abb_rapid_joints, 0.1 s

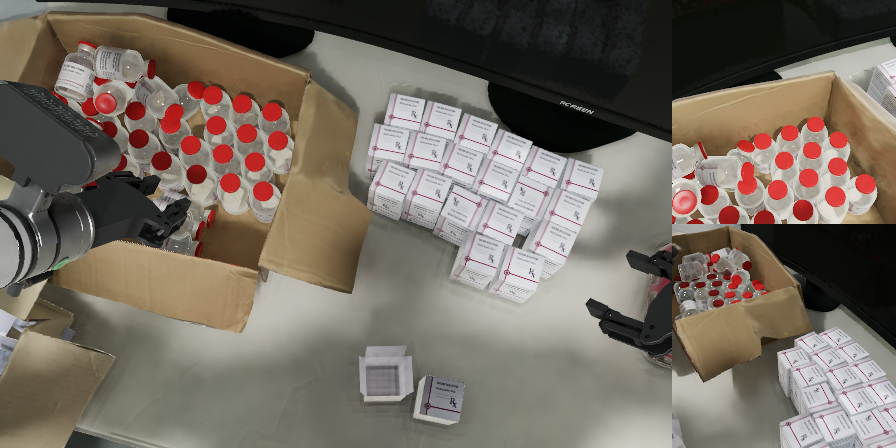R joints -5 110 -51 -116 -106 -102 128, 302 -245 198, 53 52 -67, 70 -71 0, 55. L joints -27 -100 79 106 129 95 -165, 411 179 192, 44 -37 -82, -64 -77 0, 32. Camera 164 24 882, 30 -1 -96, -5 -100 0
T_ROB_R: MoveAbsJ [-4.9,110.0,-51.3,-115.8,-106.3,-102.1,128.1], vmax, fine, tool0;
T_ROB_R: g_MoveTo 54.5;
T_ROB_L: MoveAbsJ [-27.1,-100.3,78.7,105.8,129.4,94.8,-164.7], vmax, fine, tool0;
T_ROB_L: g_MoveTo 31.7;

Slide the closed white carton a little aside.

T_ROB_R: MoveAbsJ [-6.7,111.0,-54.2,-113.5,-105.1,-103.4,120.9], vmax, fine, tool0;
T_ROB_R: g_MoveTo 54.2;
T_ROB_L: MoveAbsJ [-30.7,-98.9,79.3,98.5,126.4,93.9,-157.8], vmax, fine, tool0;
T_ROB_L: g_MoveTo 31.4;
